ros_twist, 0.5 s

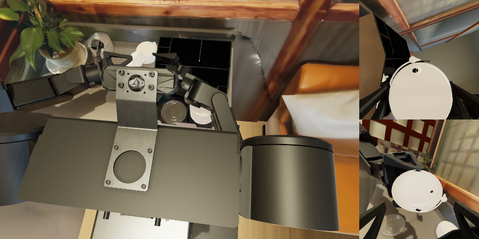R 452 95 201, 31 93 17, 90 -35 26, 99. L 466 147 207, 37 -93 4, -31 -8 95, 87. Base. Camera 56 -84 773, 39 11 -92, 12 -99 -7

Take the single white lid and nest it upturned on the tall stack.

right_twist: {linear: {x: 0.001, y: 0.016, z: 0.006}, angular: {x: 0.00, y: -0.01, z: 0.02}}
right_gripper: {position: 0.099}
left_twist: {linear: {x: 0.000, y: -0.002, z: 0.006}, angular: {x: -0.01, y: -0.01, z: 0.00}}
left_gripper: {position: 0.083}
cmd_vel: {linear: {x: 0.000, y: 0.000}, angular: {z: 0.000}}
